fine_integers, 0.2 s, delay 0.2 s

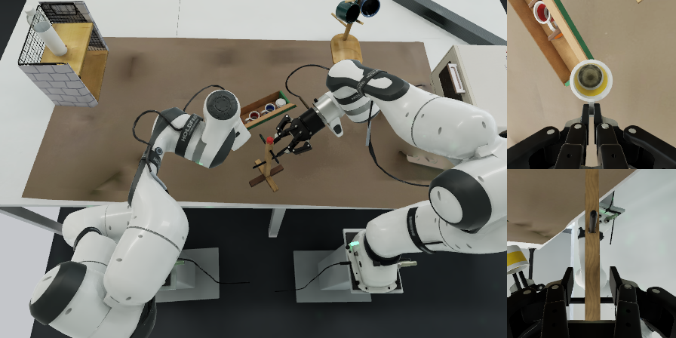R 258 -49 201, -46 78 -43, -86 -51 0, 42. L 318 134 203, 36 12 -93, -93 5 -36, 8. Camera -203 21 1079, 40 0 -92, 1 -100 0
25771,-4920,20080,-19820,11326,12607,4196,31760,13409,20293,-19382,19924,-2338,761

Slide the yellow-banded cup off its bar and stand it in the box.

25760,-4923,20089,-19831,11323,12609,4228,33973,13475,21997,-20521,19502,-2441,0
